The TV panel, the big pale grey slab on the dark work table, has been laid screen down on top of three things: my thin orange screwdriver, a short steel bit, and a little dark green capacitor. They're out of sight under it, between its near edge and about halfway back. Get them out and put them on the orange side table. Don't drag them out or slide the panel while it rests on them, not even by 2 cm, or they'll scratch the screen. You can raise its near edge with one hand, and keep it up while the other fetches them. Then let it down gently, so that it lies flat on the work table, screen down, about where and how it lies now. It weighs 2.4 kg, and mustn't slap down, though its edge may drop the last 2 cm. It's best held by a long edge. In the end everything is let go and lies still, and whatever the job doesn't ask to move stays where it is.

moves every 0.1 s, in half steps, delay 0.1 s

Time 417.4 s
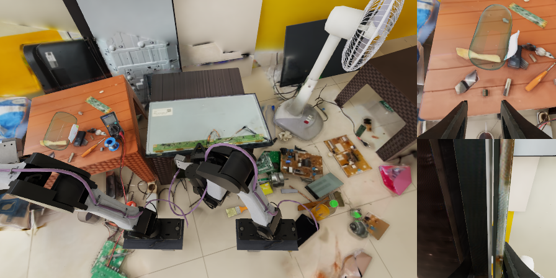C558 R486698366493515599498401515019 L342673340483562577598500521031

R501550486488488495490 L498510500
R497542490488490495490 L498510500
R495534492488492495490 L498510500
R494526494490492495490 L500508500
R494526494490492495490 L500504500
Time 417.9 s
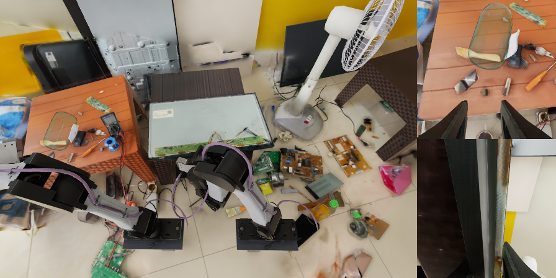C558 R487701365492516598498401516020 L342674340484562577598499521031

R494522494492492495490
R492518495494494494490
R492518497494494494490
R492516497494494494490
R492514497494494494490
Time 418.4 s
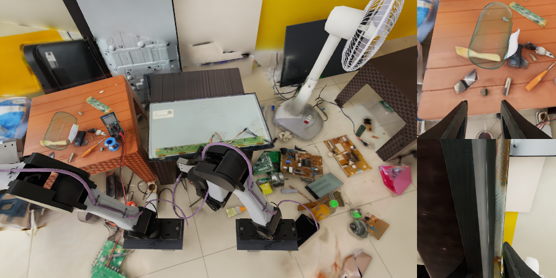C558 R488702364492517598498402517020 L342674340484562577598499521031

R492514497494494494490
R492514497496494494490
R492512497496494494490
R494512496496494496490
R494512496496494496490
R494510496496494496490
R494510496496494496490
R494510496496494496490
